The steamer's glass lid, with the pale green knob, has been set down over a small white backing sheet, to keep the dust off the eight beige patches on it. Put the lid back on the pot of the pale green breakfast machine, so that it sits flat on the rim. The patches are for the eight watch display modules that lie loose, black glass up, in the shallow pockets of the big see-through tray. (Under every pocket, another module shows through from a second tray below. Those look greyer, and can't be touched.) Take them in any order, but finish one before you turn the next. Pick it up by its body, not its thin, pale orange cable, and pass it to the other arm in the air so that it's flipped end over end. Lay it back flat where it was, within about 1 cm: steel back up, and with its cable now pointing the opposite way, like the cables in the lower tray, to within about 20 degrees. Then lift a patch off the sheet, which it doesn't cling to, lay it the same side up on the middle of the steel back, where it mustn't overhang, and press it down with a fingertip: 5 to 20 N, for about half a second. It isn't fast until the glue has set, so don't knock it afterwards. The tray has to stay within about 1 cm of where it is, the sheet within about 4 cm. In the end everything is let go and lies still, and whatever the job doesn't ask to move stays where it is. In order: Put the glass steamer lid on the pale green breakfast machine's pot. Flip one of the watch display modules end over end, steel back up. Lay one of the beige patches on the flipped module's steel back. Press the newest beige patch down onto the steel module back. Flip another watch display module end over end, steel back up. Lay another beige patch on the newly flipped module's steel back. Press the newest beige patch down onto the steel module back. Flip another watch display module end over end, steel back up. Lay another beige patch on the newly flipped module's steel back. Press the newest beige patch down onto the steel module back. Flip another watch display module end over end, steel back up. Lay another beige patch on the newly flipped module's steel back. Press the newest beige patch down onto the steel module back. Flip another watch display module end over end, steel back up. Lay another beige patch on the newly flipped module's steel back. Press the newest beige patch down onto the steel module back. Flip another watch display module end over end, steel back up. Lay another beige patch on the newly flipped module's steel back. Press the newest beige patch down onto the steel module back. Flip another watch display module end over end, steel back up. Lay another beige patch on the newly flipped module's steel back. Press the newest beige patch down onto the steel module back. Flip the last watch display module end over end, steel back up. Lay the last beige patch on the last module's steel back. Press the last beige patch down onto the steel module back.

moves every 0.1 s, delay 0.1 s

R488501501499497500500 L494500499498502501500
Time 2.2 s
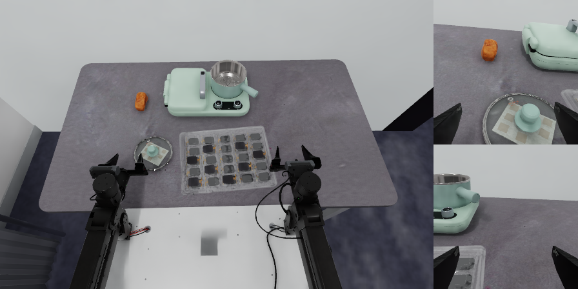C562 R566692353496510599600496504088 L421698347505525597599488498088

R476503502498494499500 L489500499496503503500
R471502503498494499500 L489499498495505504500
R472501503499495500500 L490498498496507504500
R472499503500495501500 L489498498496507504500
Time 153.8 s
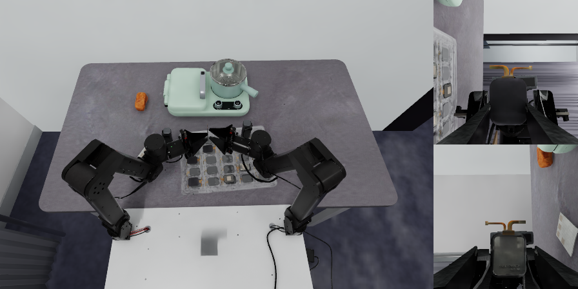C562 R492687362408501539501600498054 L492688360590503543502400502034

R495497505502502501500 L500495500
R499498504 L500496500
R501498503 L500497500
R501497502502503501500
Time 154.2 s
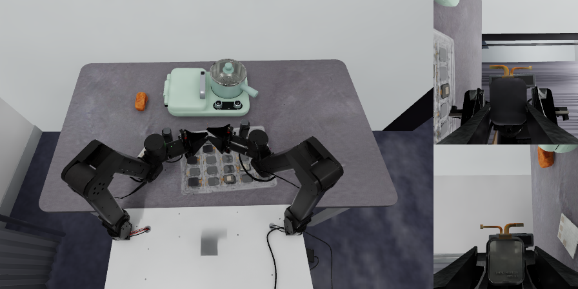C562 R490687363408501540501600498054 L492687360590501543501400501034

R501497503502503501500
R501497502
R501499501
hold
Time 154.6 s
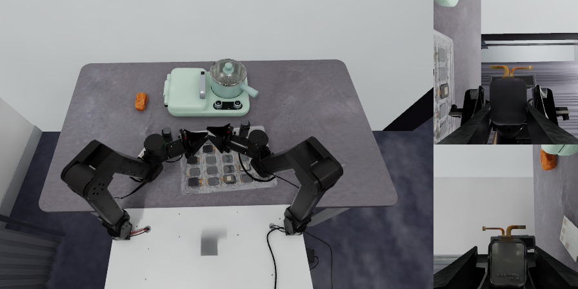C562 R491687364409500541500600499054 L492687360590501543501400501034

hold
hold
hold
R501500500500500499473
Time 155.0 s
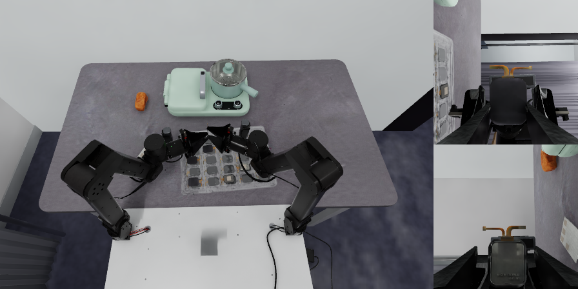C562 R491687364409500542499600500054 L492687360590501543501400500034

R500500500500500499473
R500500500499500500484
R500500500500500500494
R500500500500500500494
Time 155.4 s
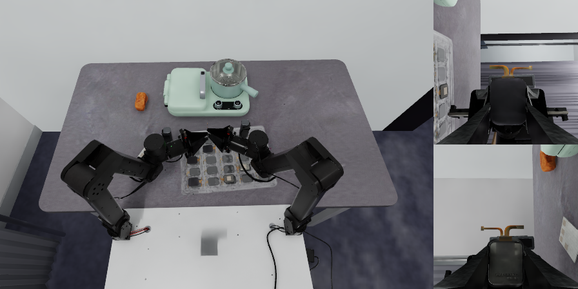C562 R491687364409500542500600500033 L492687360590501543501400500034

R500500500500500500494
R500500500500500500504
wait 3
L500501500499500500514
L500501500499500500512
L500501500500500500508
hold
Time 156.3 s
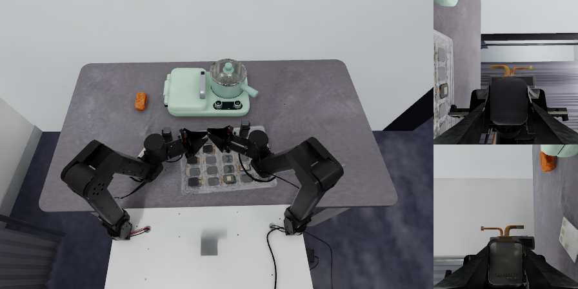C562 R491687364409500542500600500033 L492687360590501543501400501044

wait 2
L489500497
L478501493500501501500
R501504498505495496500 L473505492502503507500
R502509495509490491500 L475511493504505513500
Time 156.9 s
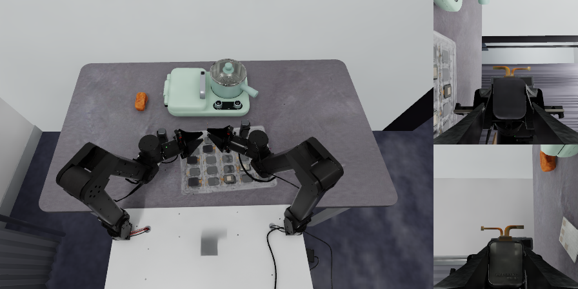C562 R491687363409501541501600501033 L485687359590503544503400500044

R503512493512487488500 L476518494504505518500
R502513492513486487500 L476521493504506521500
R502512492514485487500 L476521493504506521500
R502512491515485488500 L476521494505507521500
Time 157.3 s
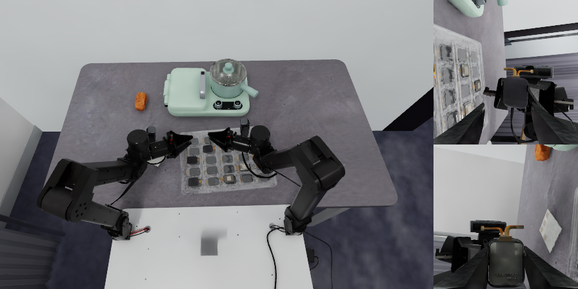C562 R492692361404510526515597518033 L475692358589522540526404494044

R503512491514486488500 L476521494505507521500
R503512492514486488500 L476520493505507521500
R503511493514486488500 L476519493505507521500
R504513492514486487500 L475518493505507521500
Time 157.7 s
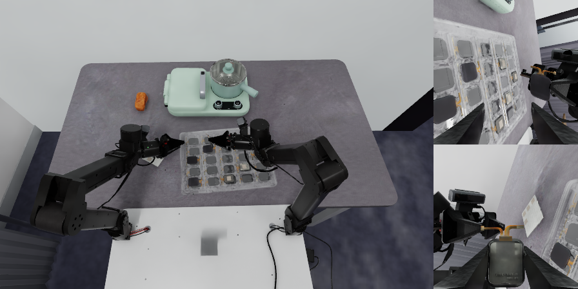C562 R493696359403521512524589538033 L466699356583542535549414487044

R504512491514486487500 L474518494506506521500
R504513491514485488500 L474518495506506521500
R505513491514485488500 L474518495506506521500
R505513491514485488500 L473517496506507521500
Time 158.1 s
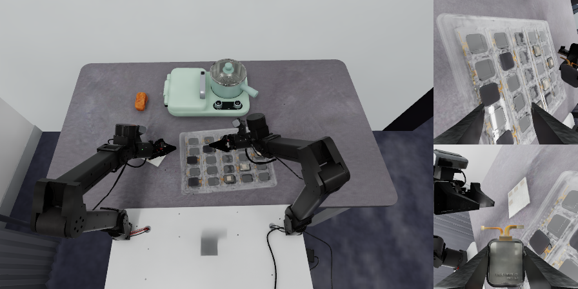C562 R495701356406535500529576558033 L456705355572561533569431478044

R505514491513486488500 L473517495505507521500
R505515492513486488500 L473516496505506521500
R504514491513486487500 L473516496505506521500
R504514491513486487500 L473515496505506520500
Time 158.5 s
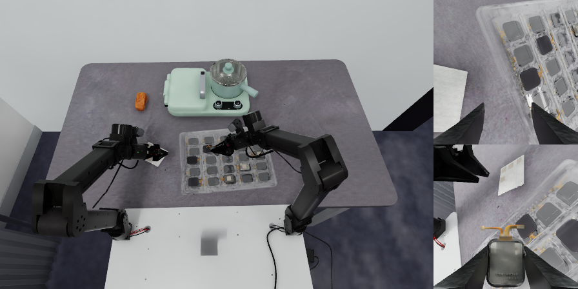C562 R496705354412548493528563573033 L448711353559574532581449470044

R505514492513486487500 L473515496505506520500
R505514492513486488500 L473515496505506520500
R505513492513486488500 L473516496505506521500
R505513492512486488500 L473516495505505521500
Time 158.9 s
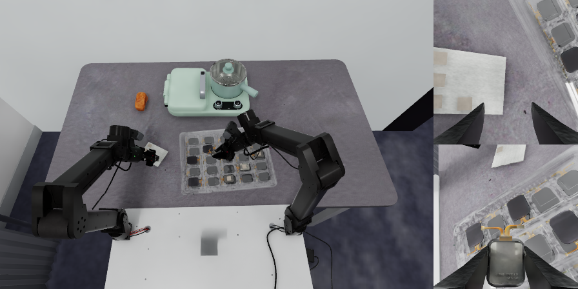C562 R498710351424564488521542588033 L437717352538586534589477461044

R505512493512487488500 L474514496505505520500
R504511494510488489500 L476512498505505517500
R503508495507491492500 L483508499503504513500
R503508495508491492500 L491504499502502507500
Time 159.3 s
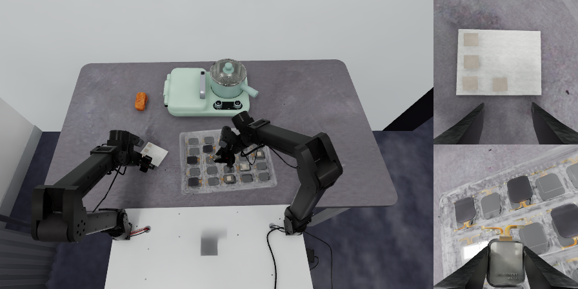C562 R500714349436575488512526596033 L428722351520591536589498455044

R503510494510489490500 L498501500
R503510494511488489500
R504508495510489490500
R504507496508491492500
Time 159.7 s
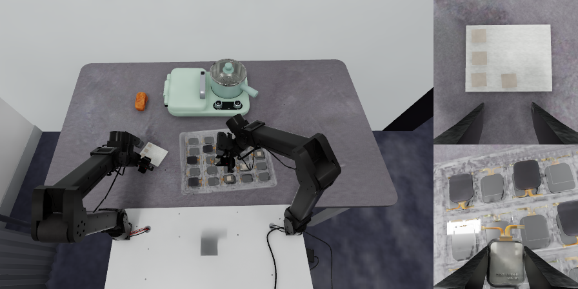C562 R501719347447585491501511599033 L427722351518591537589501455044

R503506496507492493500
R502505495507492493500
R503506494506492493500
R503505495504495494500
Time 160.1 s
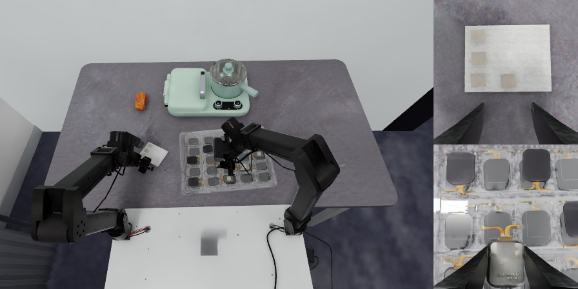C562 R502721347455589495492502600033 L427722351518591537589501454044

R502502497501498497500
R501500498
R501500497
R501500497
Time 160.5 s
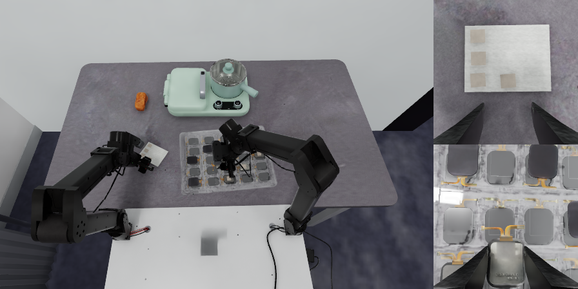C562 R502722346458591496488499599033 L427722351518591537589501454044

R501499498
R500499498
hold
hold
hold
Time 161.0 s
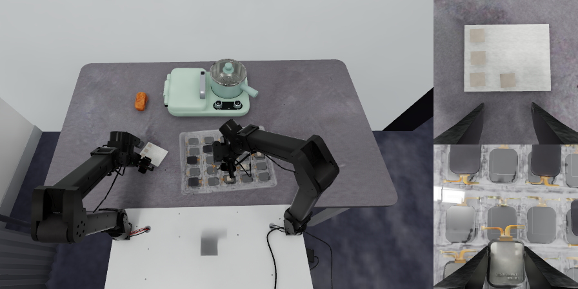C562 R503722346459591495488500599033 L427722351518591537589501454044

R490503499 L503504506500498499484
R482506498 L506508512500495499484
R483506499 L505506512500495500490
R486506500 L503504513502496500500
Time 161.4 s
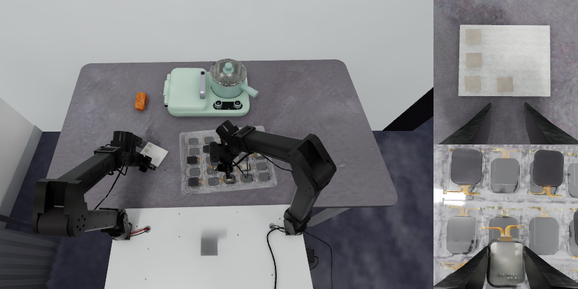C562 R498723344458591494488501599033 L429725352517592536590499457030

R488507502 L502504512502496500500
R488508501 L502505511502497500500
R490506501 L502504509501497500500
R493504502 L501502507
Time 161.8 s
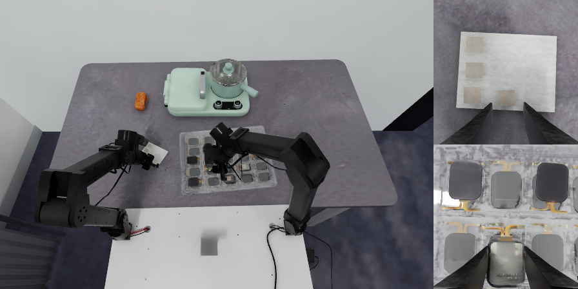C562 R494725344458591494488501599033 L430727355517592537592499460030

R496506502 L500502506
R498509502 L500503505
R498510502 L500505505
R498511501 L499506504
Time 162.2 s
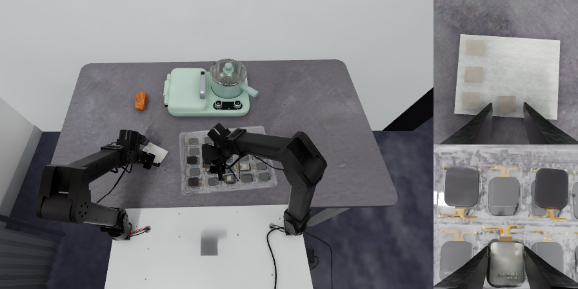C562 R493726344457590495488500599033 L430728356516591537592499461030

R499509500 L499504503
R500506500 L499501502
R501504500 L499501501
R501504500
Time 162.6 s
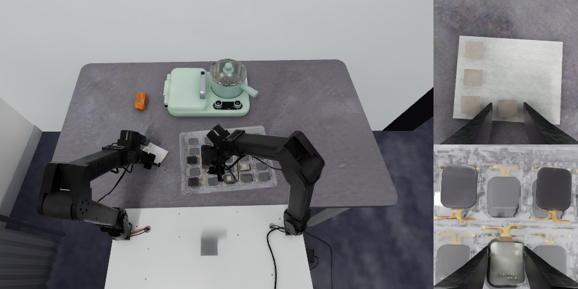C562 R492727344457590495488500599033 L430729356517591538592500461030

R501504500
R501504501
R501503500
hold
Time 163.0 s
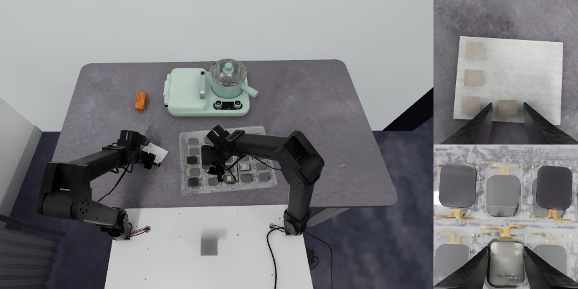C562 R492728344458591495488500599033 L430729357516591538592500461030

hold
hold
R500500500500500500514 L500501500500500500480
R500500500500500500510 L500501500500500500480
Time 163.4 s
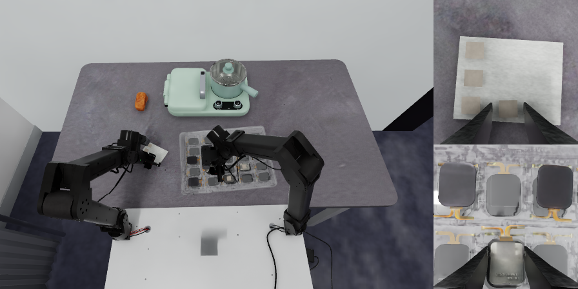C562 R492728344458591495488500599037 L430729357516591539592501461022

R500500500500500500505 L500501498500500500488
L500501498499500500494
L500501498499500500494
L500501498499500500494
